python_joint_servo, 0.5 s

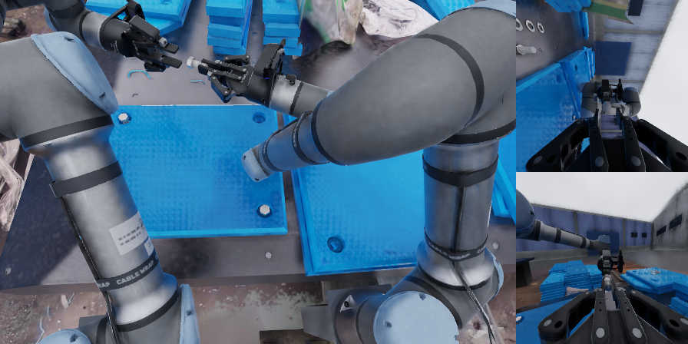R joints -61 -128 -118 65 123 1, 561 47 242, 47 88 -1, 88 -47 -4, 16. L joints -74 -143 -51 -168 44 88, 601 117 238, -47 -88 2, 5 0 100, 38. Camera 61 6 753, 41 -9 -91, -10 -99 5
right.servo_j([-1.062, -2.234, -2.058, 1.128, 2.143, 0.019])
right.gripper.move(0.016)
left.servo_j([-1.284, -2.491, -0.885, -2.933, 0.774, 1.540])
left.gripper.move(0.038)

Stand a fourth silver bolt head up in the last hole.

right.servo_j([-1.062, -2.234, -2.058, 1.127, 2.144, 0.018])
right.gripper.move(0.000)
left.servo_j([-1.322, -2.429, -1.003, -2.876, 0.735, 1.541])
left.gripper.move(0.037)
